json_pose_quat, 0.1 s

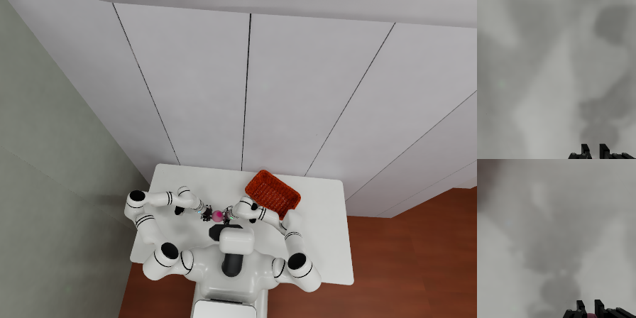R 275 68 83, 6 30 -95, -100 9 -4, 17. L 282 147 85, 2 -27 -96, 99 -9 5, 17. Camera -91 -12 1444, 48 2 -88, 7 -100 1
{"right": {"position": [0.275, 0.068, 0.083], "rotation": [0.125, -0.668, 0.728, 0.088], "gripper": 0.017}, "left": {"position": [0.282, 0.147, 0.085], "rotation": [0.106, 0.733, 0.666, -0.082], "gripper": 0.017}}

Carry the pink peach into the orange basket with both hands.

{"right": {"position": [0.275, 0.070, 0.086], "rotation": [0.129, -0.668, 0.727, 0.091], "gripper": 0.016}, "left": {"position": [0.282, 0.143, 0.088], "rotation": [0.110, 0.732, 0.666, -0.086], "gripper": 0.016}}
